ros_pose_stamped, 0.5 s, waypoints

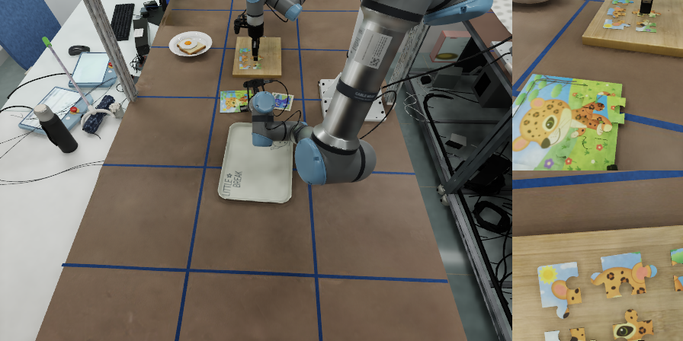R 425 -266 49, 0 0 -100, -6 -100 0, 48. L 432 75 19, 18 -68 -72, -97 -25 -1, 0. Camera 375 1115 984, 3 -59 -81, -100 -3 -1
right_pose: {position: {x: 0.4249, y: -0.2663, z: 0.0494}, orientation: {x: 1.000, y: -0.029, z: 0.000, w: 0.002}}
right_gripper: {position: 0.0478}
left_pose: {position: {x: 0.4321, y: 0.0754, z: 0.0189}, orientation: {x: 0.731, y: -0.570, z: 0.299, w: 0.229}}
left_gripper: {position: 0.0000}

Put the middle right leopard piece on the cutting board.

right_pose: {position: {x: 0.4440, y: -0.0963, z: 0.0545}, orientation: {x: 0.906, y: -0.424, z: 0.000, w: 0.003}}
right_gripper: {position: 0.0482}
left_pose: {position: {x: 0.4320, y: 0.0773, z: 0.0170}, orientation: {x: 0.732, y: -0.570, z: 0.296, w: 0.228}}
